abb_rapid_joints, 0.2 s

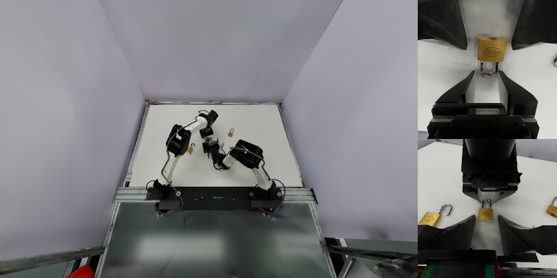R joints 55 127 48 61 36 9, 351 39 18, 92 31 -24, 32 -95 1, 56. L joints -33 134 108 -52 -15 -52, 413 57 19, 31 11 -94, -34 94 0, 38. Camera -198 40 992, 52 0 -86, 0 -100 1
T_ROB_R: MoveAbsJ [54.9,126.6,48.2,60.6,35.5,9.0], vmax, fine, tool0;
T_ROB_R: g_MoveTo 56.2;
T_ROB_L: MoveAbsJ [-33.3,134.1,107.6,-51.9,-15.0,-51.5], vmax, fine, tool0;
T_ROB_L: g_MoveTo 38.2;

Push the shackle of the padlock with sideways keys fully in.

T_ROB_R: g_MoveTo 56.9;
T_ROB_L: MoveAbsJ [-33.4,134.3,107.4,-51.6,-15.1,-51.6], vmax, fine, tool0;
T_ROB_L: g_MoveTo 39.0;
